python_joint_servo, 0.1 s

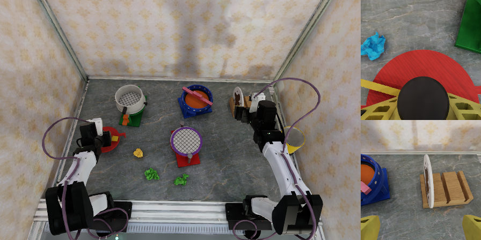R joints 1 72 55 -15 0 0, 399 -294 232, 85 2 -52, 2 -100 0, 72. L joints 16 71 33 -10 0 3, 321 371 80, 64 13 -76, 20 -98 0, 34. Camera -108 11 995, 50 -1 -87, 1 -100 2
right.servo_j([0.025, 1.256, 0.964, -0.254, 0.008, 0.003])
right.gripper.move(0.072)
left.servo_j([0.282, 1.237, 0.574, -0.179, 0.003, 0.055])
left.gripper.move(0.034)

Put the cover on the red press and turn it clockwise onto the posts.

right.gripper.move(0.073)
left.servo_j([0.285, 1.205, 0.610, -0.182, 0.007, 0.054])
left.gripper.move(0.016)
